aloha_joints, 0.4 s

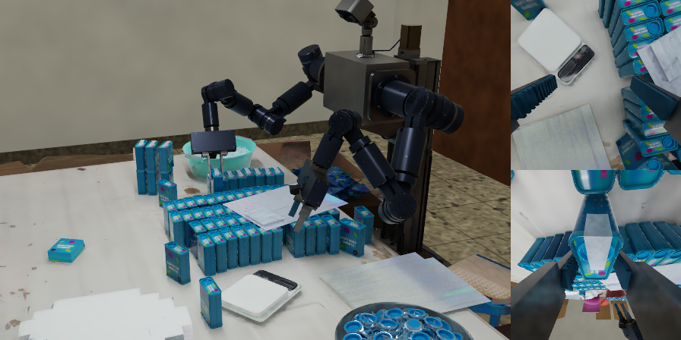R joints 154 -104 65 56 41 -98 -42, 511 -118 141, 6 49 -87, -99 13 0, 34. L joints -116 -68 119 -133 -31 119 -33, 430 395 178, 37 -11 -92, -27 -96 0, 91. Camera 1040 1739 864, -32 -88 -34, -94 34 0
[-2.021, -1.187, 2.085, -2.328, -0.533, 2.074, -0.574, 0.99, 2.689, -1.823, 1.133, 0.978, 0.722, -1.704, -0.741, 0.37]

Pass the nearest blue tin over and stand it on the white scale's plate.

[-2.177, -1.156, 2.020, -2.211, -0.741, 1.952, -0.311, 0.99, 2.833, -1.829, 1.165, 0.964, 0.832, -1.854, -0.787, 0.20]
